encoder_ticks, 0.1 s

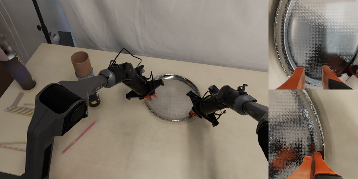R joints 9 121 -73 29 36 26, 416 -155 27, 22 30 -93, -55 -74 -38, 0. L joints -24 124 -88 -39 41 -14, 433 26 73, 23 -49 -84, 22 -81 54, 19. Camera -24 16 725, 59 11 -80, 19 -98 0
2148,3425,1222,2378,2460,2349,0,1779,3458,1041,1608,2509,1890,19

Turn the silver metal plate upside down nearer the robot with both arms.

2103,3387,1317,2402,2443,2274,0,1819,3506,989,1506,2629,2044,20
